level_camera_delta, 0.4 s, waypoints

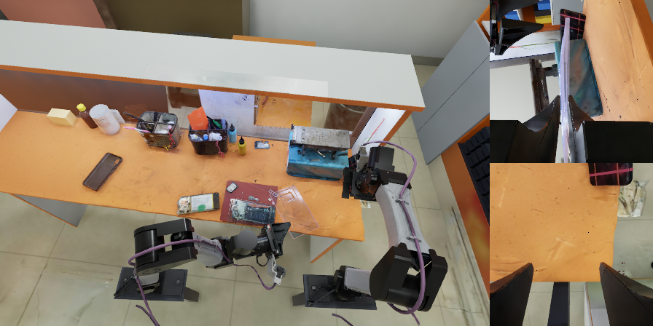R 369 823 354, 5 91 40, 99 0 -13, 65. L 136 843 249, 95 20 25, -20 98 -4, 7. Camera 955, -1 86 51, 100 1 0

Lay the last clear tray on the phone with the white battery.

R500500500500500500499 L388488539502438495493
